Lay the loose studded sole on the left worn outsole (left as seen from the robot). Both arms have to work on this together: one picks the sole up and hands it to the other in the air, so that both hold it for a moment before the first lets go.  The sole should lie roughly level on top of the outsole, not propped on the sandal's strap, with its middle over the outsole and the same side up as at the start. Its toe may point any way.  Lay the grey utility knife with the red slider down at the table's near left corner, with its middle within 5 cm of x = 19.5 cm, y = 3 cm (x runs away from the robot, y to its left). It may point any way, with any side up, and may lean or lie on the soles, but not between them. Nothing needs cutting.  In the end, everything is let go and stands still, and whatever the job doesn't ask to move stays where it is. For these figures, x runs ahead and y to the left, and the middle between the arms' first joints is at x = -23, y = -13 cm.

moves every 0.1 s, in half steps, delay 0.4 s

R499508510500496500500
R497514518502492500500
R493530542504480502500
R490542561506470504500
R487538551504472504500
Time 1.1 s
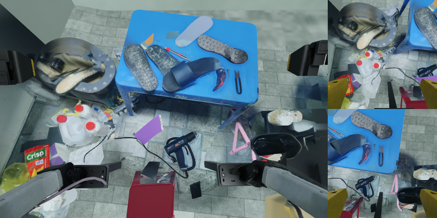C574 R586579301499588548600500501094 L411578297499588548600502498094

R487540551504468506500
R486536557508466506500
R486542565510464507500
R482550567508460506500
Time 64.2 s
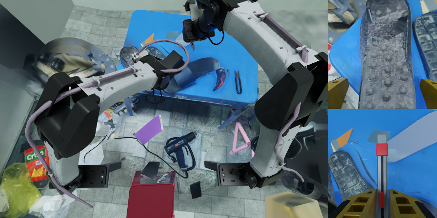C574 R524621359481587546596507528013 L478644330459576551584509553093

L462396496509510489500
L441418484503512492500
L435438478496512494500
R492500497 L433442478496514494500
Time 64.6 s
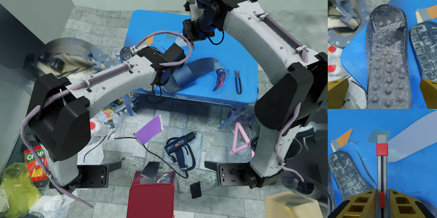C574 R524621359481587546596507528013 L477633330461575553585507552093

R484500495 L433444476497518492500
R478500493500498500490 L428444471496520494500
R482500493 L449452479498518494500
R461500485500496500490 L449458479498518494500
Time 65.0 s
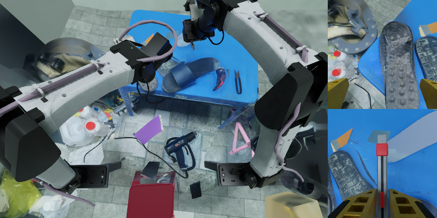C574 R524621359481587546596507528013 L466625328463575555587506550093

R441500478498494500490 L443466476496520494500
R429500475498492500490 L432466474494520494500
R423498475500494500490 L429462475496520494500
R423492477502494500490 L431464476498524494500
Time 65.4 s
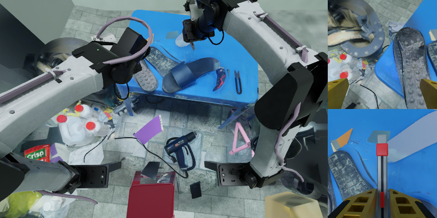C574 R523621358481587546596507528013 L456620325467576556589505546093

R421490475502494500490 L430468473496526494500
R441490482 L453474479496522494500
R439492480502498500490 L457474479498524494500
R433494478502498500490 L451476477498526494500
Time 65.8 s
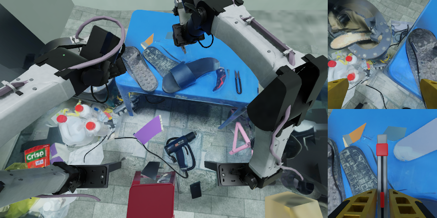C574 R513622354478588543594507533013 L443618321470578555591505542093

R423492475504496500490 L440474474498524494500
R412496468504494500490 L439468476500526494500
R412496466504494502490 L443470476500528494500
R424498471504496502490 L451474477500528494500
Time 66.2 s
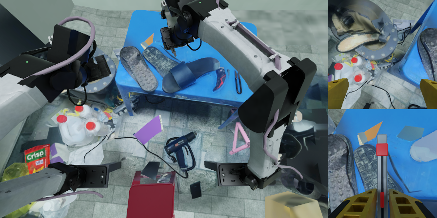C574 R502622351477588542593507537013 L430616317474580554593505536093

R424500469504496502490 L471478482500528494500
R422500469506496502490 L487480485500526494500
R436500472504496502490 L499484488500522494500
R432502470506496504490 L507484490502518494500
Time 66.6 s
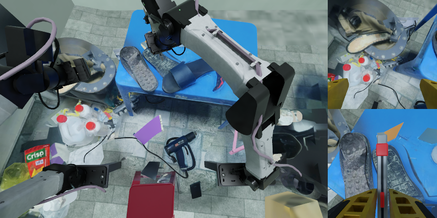C574 R489623345473587542590507542013 L416613314478581554595505532093

R428502469506496506490 L512482493504514494500
R430500473508496506490 L512482493504510494500
R422502469508494506490 L510482493504508494500
R418502469508494506490 L510482493506508494500
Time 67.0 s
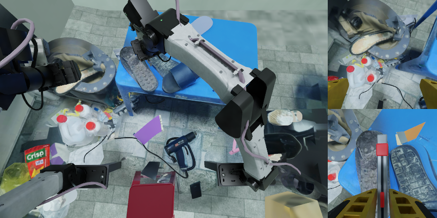C574 R479624341471586541588508546013 L413613313482582554596504526093

R426498473508496506490 L508484497506506494500
R436508474506498504490 L506492496
R447512479504498502490
R457516483
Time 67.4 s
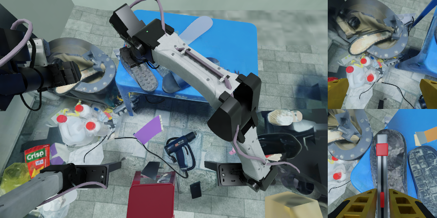C574 R467626336467585542586509551013 L414612312485582555597503523093

R469510488
R479510491
R482508493502502500490
R484510493
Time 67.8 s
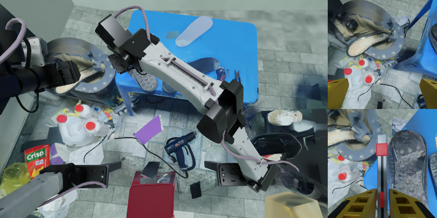C574 R460629333465584541584509553013 L414611312487581557598501521093

R484514493
R485514491502502498490
R487520489
R489526489498500496490
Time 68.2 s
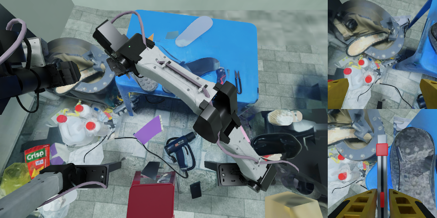C574 R458632332465584541584509553013 L415611312487581556598501521093

R489520489
R489510491
R489500491
R489496491
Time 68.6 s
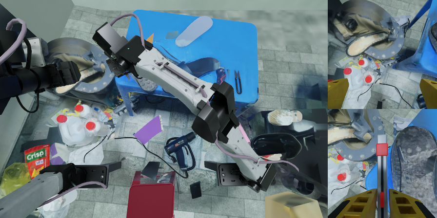C574 R457634332466584541584509553013 L415611312487581556598501521093

R489496491
R489496491
R489498491
R490496493
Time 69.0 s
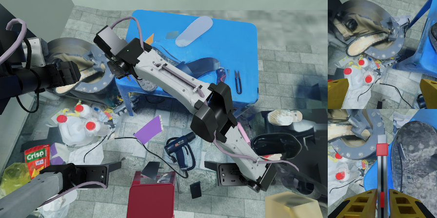C574 R457636332467585540584508553013 L415611312487581556598501521093

R492496496
R496496500
hold
hold
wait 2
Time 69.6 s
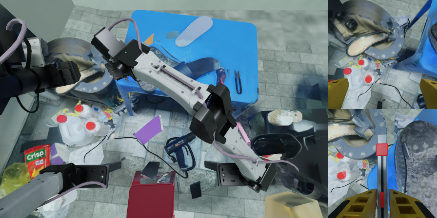C574 R456636330466585540584508554013 L415611312487581557598501521093

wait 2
R498506500
R496514500498500498490
R492528499498500494490
R488540495497500492490
R486548493497500492490
R486548493496500494490
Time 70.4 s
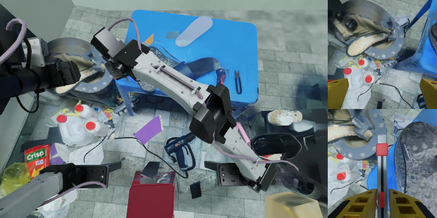C574 R455636331466585541584508553013 L415611312487581557598501521093

R490532497
R496524500
R500518502
R502520500
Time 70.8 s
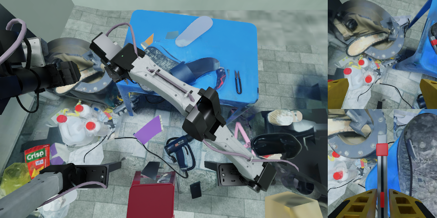C574 R454642330470587539585506553013 L415611312487581557598501521093

R508508497
R504492500
R506494498
R508496499
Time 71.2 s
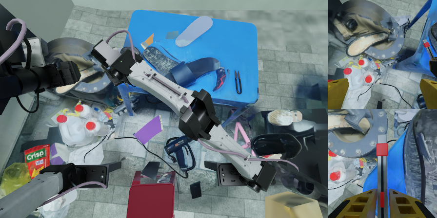C574 R453650330471588539585505553013 L415611312487581556598501521093

R510500499
R510504499
R512504497
R512504497
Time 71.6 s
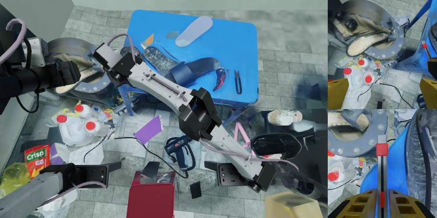C574 R452652331470587539585505553013 L415611312487581556598501521093

R512504497
R512504497
R512504497
R512504497
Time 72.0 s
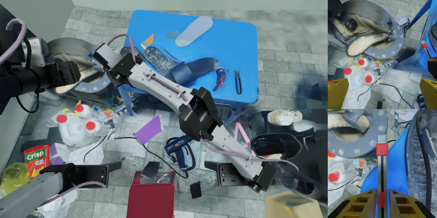C574 R452651331469587540585506553013 L415611312487581556598501521093

R512504497
R510504499
R506504500
R504502500
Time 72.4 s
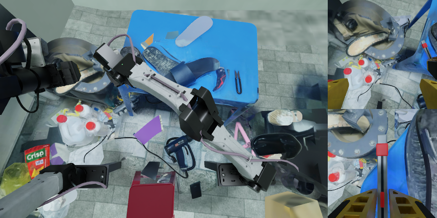C574 R452651331469587540585506553013 L415611312487581556598501521093

hold
hold
R500502498500500498514
R500502498500500498513
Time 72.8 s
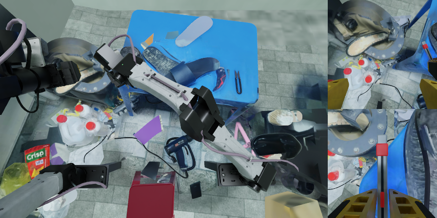C574 R453652330470587539585505553013 L415611312487581556598501521093

R500502500500500498510
R498498504
R498498504
R498498504
R498492504
R496486504
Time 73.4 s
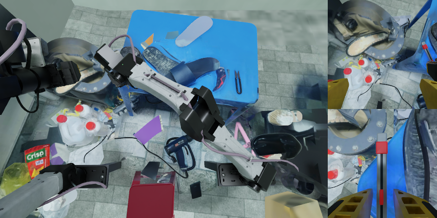C574 R454652330471588538585505553025 L415611312487581556598501521093

R494472508504500504500
R492462507505500508500
R494448506507500508500
R494426504507500510500
R496400502509500513500
R498372502513500515500
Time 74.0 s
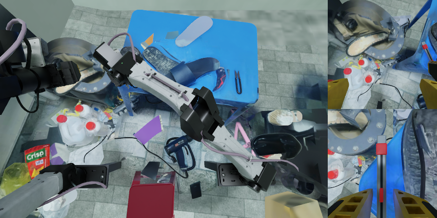C574 R454650330472588539585504553025 L415611312487581556598501521093

R496354502515500519500
R500354500515500519500
R502386498511500513500
R504420496507500508500
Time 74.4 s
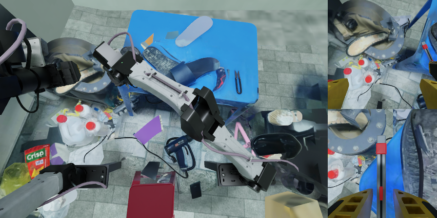C574 R454648330471588539585504553025 L415611312487581556598501521093

R502446498506500506500
R498450500505500508500
R498450500505500508500
R498450500505500508500
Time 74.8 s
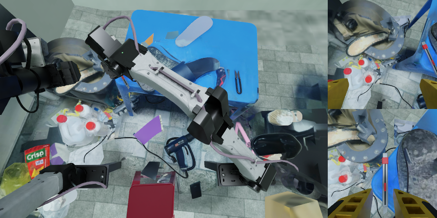C574 R454632330466583544585507553025 L415611312487581556598501521093

R498450500505500508500
R498450500505500508500
R498454500506500506500
R500468500
R500488500
hold
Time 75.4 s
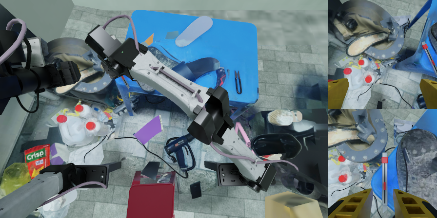C574 R454631330466583544585507553025 L415611312487581556598501521093

R500506500
R500508500
R500506500
R500506498
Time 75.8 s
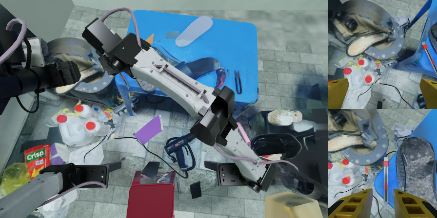C574 R454625330463581546584508553025 L415611312487581556598501521093

R500506500
R498506498
R498506498
R498506498
R498506498
R498506498
R498506498
R498506498
R498506500
R498506500
R498506500
R498504500
R498504500
R498504500
R498504500
R498506500
R498506500
R498506500
R498506500
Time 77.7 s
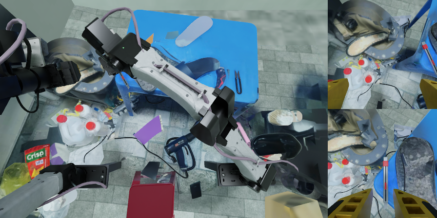C574 R454625330464581546585508553025 L415611312487581556598501521093

R500504500
hold
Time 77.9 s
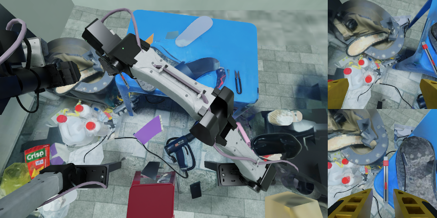C574 R454625330464581546585508553025 L415611312487581556598501521093

done
